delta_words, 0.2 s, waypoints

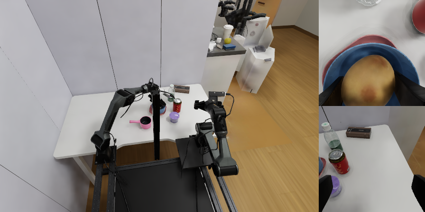R 281 689 721, 0 50 87, 100 5 -2, 106. L -5 907 921, 17 97 20, 76 0 -65, 65. Camera 963, 0 70 71, 100 0 0

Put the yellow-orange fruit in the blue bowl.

R right 0 L right 2 down 2 near 1 tipaway 0 close 39
